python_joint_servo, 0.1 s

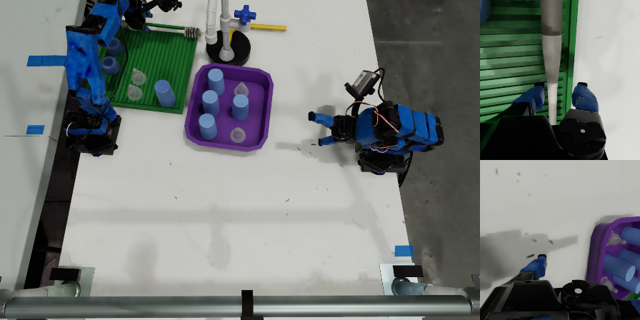R joints 3 -109 87 76 2, -1 -180 65, 0 59 -81, 1 81 59, 111. L joints -81 42 -36 66 10, 317 265 44, 30 -7 -95, 95 -3 30, 28. Camera -276 -11 672, 33 0 -94, 6 -100 2
right.servo_j([0.045, -1.898, 1.525, 1.326, 0.037])
right.gripper.move(0.111)
left.servo_j([-1.420, 0.737, -0.622, 1.150, 0.176])
left.gripper.move(0.028)

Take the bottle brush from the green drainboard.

left.servo_j([-1.410, 0.862, -0.737, 1.169, 0.178])
